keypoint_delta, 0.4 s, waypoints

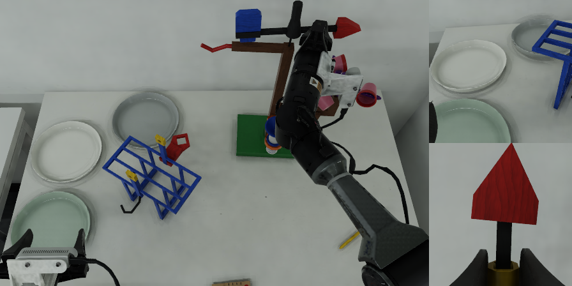R 192 513 531, 30 1 95, 7 100 -4, 19. L -297 704 202, -4 36 93, 100 6 2, 88. Camera 912, 0 87 50, 100 0 0

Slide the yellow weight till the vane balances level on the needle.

R508498498501509499496497500 L500500500504500500496500500
